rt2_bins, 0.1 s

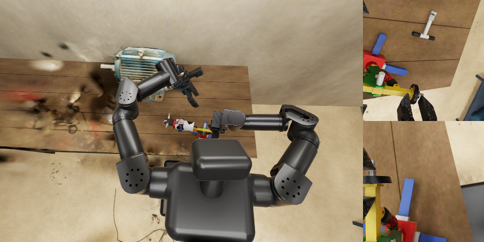R 294 -128 195, 4 -24 -97, 15 96 -24, 35. L 450 14 266, -38 -59 -72, -89 1 46, 103. Camera 50 92 1179, 29 2 -96, 8 -100 0

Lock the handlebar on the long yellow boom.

0 128 130 132 128 128 128 167 128 128 128 128 128 128 0
